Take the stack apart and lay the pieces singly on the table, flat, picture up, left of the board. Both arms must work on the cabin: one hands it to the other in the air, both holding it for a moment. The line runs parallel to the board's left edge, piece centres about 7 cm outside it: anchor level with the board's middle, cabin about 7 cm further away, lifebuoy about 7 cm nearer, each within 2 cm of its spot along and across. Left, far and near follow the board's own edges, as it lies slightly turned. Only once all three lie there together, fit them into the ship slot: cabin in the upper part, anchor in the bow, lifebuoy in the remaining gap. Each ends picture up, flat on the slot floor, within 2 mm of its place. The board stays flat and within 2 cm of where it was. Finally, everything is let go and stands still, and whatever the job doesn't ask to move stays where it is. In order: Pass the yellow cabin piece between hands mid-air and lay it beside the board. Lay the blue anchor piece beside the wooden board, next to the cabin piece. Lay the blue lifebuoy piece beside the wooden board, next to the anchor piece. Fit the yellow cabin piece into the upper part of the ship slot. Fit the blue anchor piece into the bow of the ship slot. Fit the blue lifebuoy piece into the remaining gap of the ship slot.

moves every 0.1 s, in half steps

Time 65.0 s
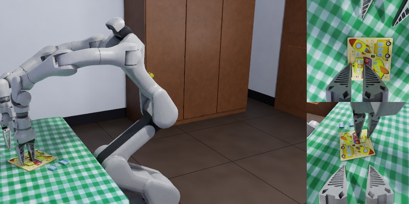C518 R317708683529591470429499429088e351607765 L340714648499600499556501583045e399574639 E500536

L500502500
L500500500
hold
L501500498500500500504
hold
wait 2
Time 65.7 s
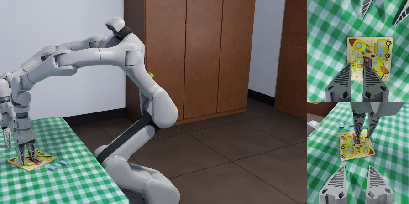C518 R317708683529591470429499429088e351607765 L340714648499600499556501583048e400574638 E500536

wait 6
L499492502
L499486502
L504468500
L508452502
L530458493499498502500
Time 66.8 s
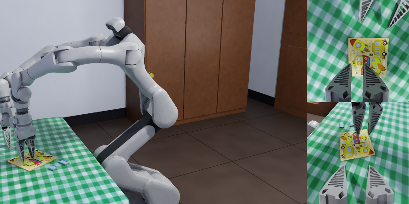C518 R317708683529591470429499429088e351607765 L341708647499600499557502582048e401569635 E500536

L551474487
L579488481
L589494477499498502500e545464426
L593496479e549468428
L589492477499498502500
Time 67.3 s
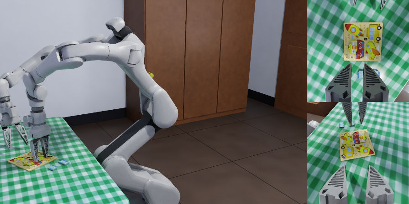C518 R317708683529591470429499429088e351607765 L361706642497600497556504583048e411561618 E500536

L579498481497498501500
L568506484
L546518492
L529530494
L514528498
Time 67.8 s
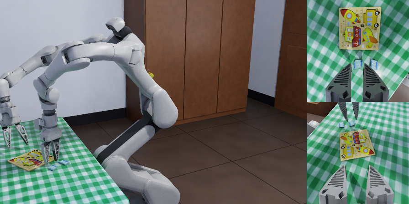C518 R317708683529591470429499429088e351607765 L373709639496600496555505583048e417561610 E500536

L508524502e501522489
L504514502e502516492
L504506500
hold
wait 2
L499506497
